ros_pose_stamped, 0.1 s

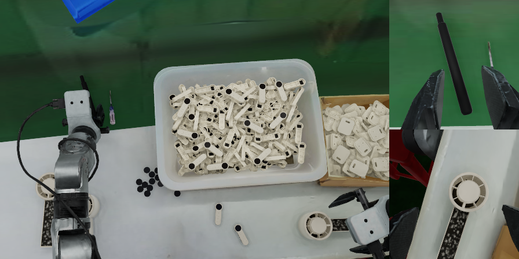R 131 -294 111, -16 53 -83, 96 27 -1, 80. L 443 197 29, 76 0 -65, -1 -100 0, 32. Camera 149 -11 867, 26 -2 -97, -10 -100 0
right_pose: {position: {x: 0.1311, y: -0.2945, z: 0.1109}, orientation: {x: -0.581, y: -0.760, z: -0.171, w: 0.234}}
right_gripper: {position: 0.0804}
left_pose: {position: {x: 0.4434, y: 0.1970, z: 0.0288}, orientation: {x: 0.910, y: -0.003, z: 0.415, w: 0.001}}
left_gripper: {position: 0.0320}

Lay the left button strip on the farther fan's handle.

right_pose: {position: {x: 0.1313, y: -0.2942, z: 0.1109}, orientation: {x: -0.580, y: -0.761, z: -0.171, w: 0.234}}
right_gripper: {position: 0.0812}
left_pose: {position: {x: 0.4457, y: 0.1952, z: 0.0317}, orientation: {x: 0.906, y: -0.008, z: 0.423, w: 0.002}}
left_gripper: {position: 0.0327}
